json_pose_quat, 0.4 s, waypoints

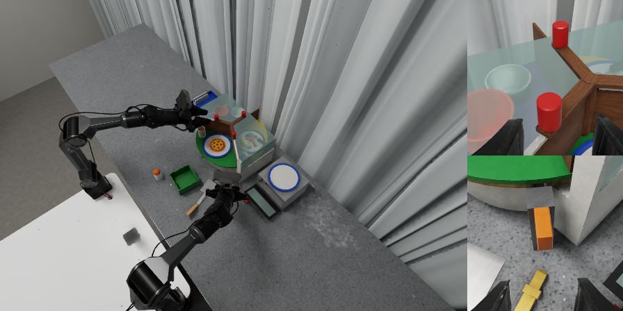R 389 -152 126, 52 50 -70, 69 -72 -1, 34. L 487 108 221, 86 -37 -35, -40 -92 -1, 42. Camera 111 -516 1065, 34 41 -84, 77 -64 0
{"right": {"position": [0.389, -0.152, 0.126], "rotation": [0.147, -0.855, -0.342, -0.360], "gripper": 0.034}, "left": {"position": [0.487, 0.108, 0.221], "rotation": [0.114, 0.805, -0.170, 0.557], "gripper": 0.042}}

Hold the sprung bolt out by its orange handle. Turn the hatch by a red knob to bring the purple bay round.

{"right": {"position": [0.396, -0.140, 0.126], "rotation": [0.169, -0.837, -0.367, -0.368]}, "left": {"position": [0.491, 0.110, 0.231], "rotation": [0.115, 0.788, -0.165, 0.581], "gripper": 0.043}}
